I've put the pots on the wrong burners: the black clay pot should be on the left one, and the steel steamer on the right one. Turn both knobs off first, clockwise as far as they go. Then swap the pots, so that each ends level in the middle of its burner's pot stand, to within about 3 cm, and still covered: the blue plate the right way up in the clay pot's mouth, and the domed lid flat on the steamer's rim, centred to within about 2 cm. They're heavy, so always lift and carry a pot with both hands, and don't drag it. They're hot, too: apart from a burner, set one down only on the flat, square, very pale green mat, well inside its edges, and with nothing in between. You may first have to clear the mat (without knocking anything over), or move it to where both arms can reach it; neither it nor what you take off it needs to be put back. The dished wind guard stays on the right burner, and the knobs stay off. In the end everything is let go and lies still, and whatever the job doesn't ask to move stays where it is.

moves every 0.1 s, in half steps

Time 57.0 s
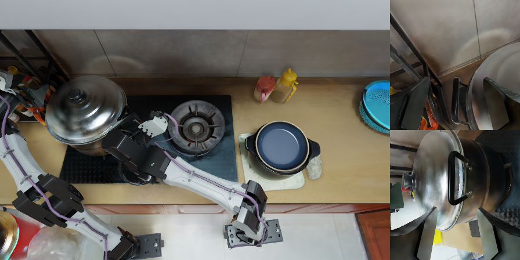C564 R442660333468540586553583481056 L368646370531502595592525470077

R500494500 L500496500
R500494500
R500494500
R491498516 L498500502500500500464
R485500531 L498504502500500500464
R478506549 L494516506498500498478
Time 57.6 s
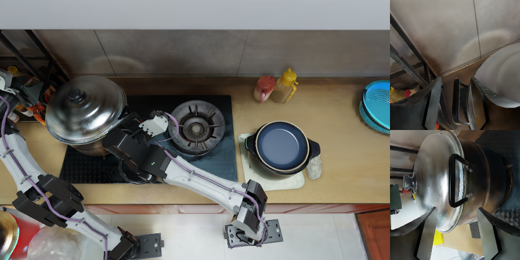C564 R442660335469539587552583481056 L368646370531501595592526470042

R467512561 L490532510496500494500
R459522560 L485552513492500492500
R457528556498492500500 L483562517492500490500
R460524544498490500500 L483564515490500490500
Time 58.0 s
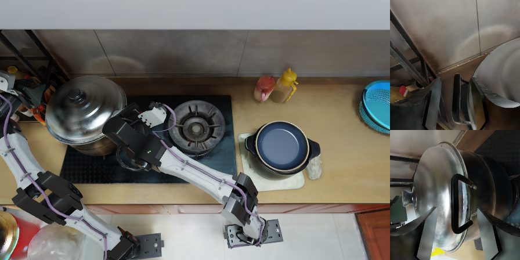C564 R439662345472539588551584479056 L366652372531503595592522469042

R464518536498490500500 L485560513492500492500
R469510521500490500500 L487552511492500492500
R473506511500490500500 L490544510494500494500
R476506505500490500500 L492534506494498494500
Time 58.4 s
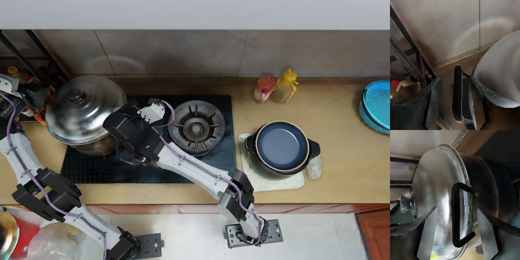C564 R438663348471539587551584479056 L364659374531505595593518468042

R478506503500492500500 L496526504496498496500
R478508505500492500500 L498518502
R480508505498492498500 L498516502
R482508503498494498500 L498516502
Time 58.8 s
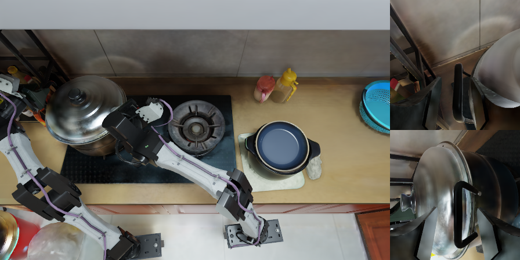C564 R436664348469539587551584481056 L364660374531505595593517468042

R490506502 L498516502
R498506500 L498516502
R502504500 L498516502
L498516502
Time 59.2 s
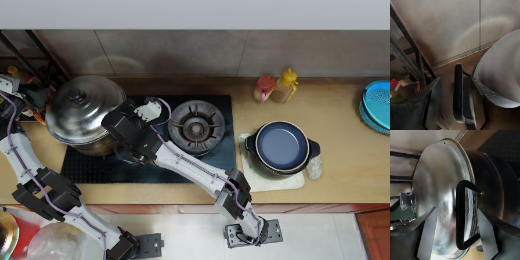C564 R435664348467539586551584481056 L364660374531505595593518468042

R502504500 L498516502
R502504500 L498516502
R502506498 L498512502
R502506498 L500510502
